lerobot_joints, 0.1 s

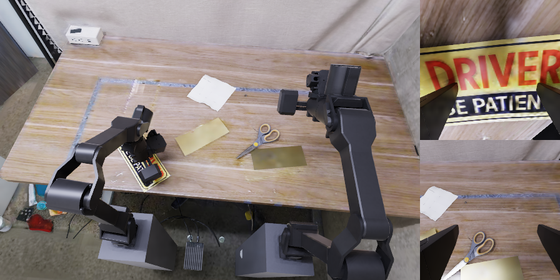R joints 1 70 74 -44 -1 1, 354 -246 277, 76 3 -65, 1 -100 -2, 86. L joints -5 89 46 -47 -1 51, 233 233 15, 0 1 -100, -83 -56 -1, 86. Camera -103 3 838, 48 1 -88, 7 -100 2
{"right_j1.pos": 0.7, "right_j2.pos": 70.4, "right_j3.pos": 73.8, "right_j4.pos": -44.2, "right_j5.pos": -1.1, "right_j6.pos": 0.5, "right_grip.pos": 100, "left_j1.pos": -4.8, "left_j2.pos": 88.5, "left_j3.pos": 46.0, "left_j4.pos": -47.4, "left_j5.pos": -0.7, "left_j6.pos": 51.1, "left_grip.pos": 100}

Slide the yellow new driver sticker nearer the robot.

{"right_j1.pos": 0.7, "right_j2.pos": 70.4, "right_j3.pos": 73.8, "right_j4.pos": -44.2, "right_j5.pos": -1.1, "right_j6.pos": 0.5, "right_grip.pos": 100, "left_j1.pos": -5.5, "left_j2.pos": 88.0, "left_j3.pos": 45.4, "left_j4.pos": -47.5, "left_j5.pos": -0.4, "left_j6.pos": 49.0, "left_grip.pos": 100}
